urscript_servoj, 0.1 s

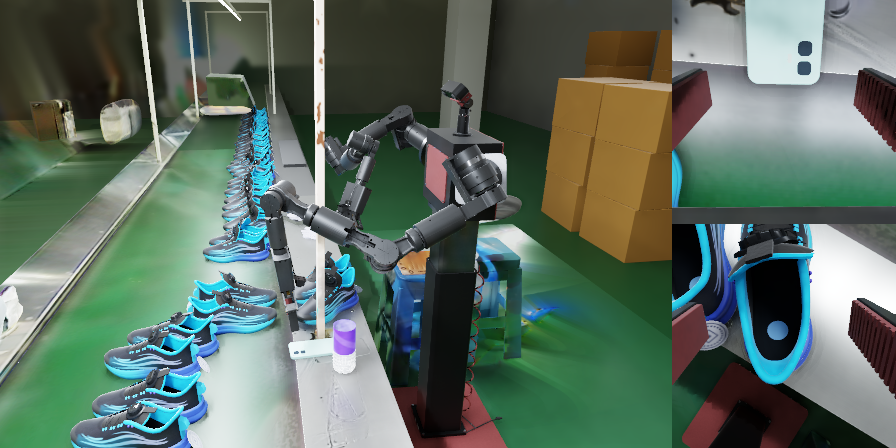R joints -23 87 46 -100 38 104 55, 378 66 170, 39 27 -88, 57 -82 0, 83. L joints 29 66 -82 -57 -42 118 148, 547 463 100, -13 -2 -99, -11 99 0, 85. Camera 560 1711 847, -10 -93 -34, -99 11 0
servoj([-0.3930, 1.5102, 0.8107, -1.7509, 0.6673, 1.8214, 0.9555]) # right
rq_move(6) # right
servoj([0.5019, 1.1559, -1.4326, -0.9947, -0.7388, 2.0646, 2.5828]) # left
rq_move(3) # left

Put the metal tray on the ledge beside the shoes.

servoj([-0.3925, 1.4118, 0.8793, -1.8787, 0.7587, 1.9035, 0.9654]) # right
rq_move(0) # right
rq_move(0) # left
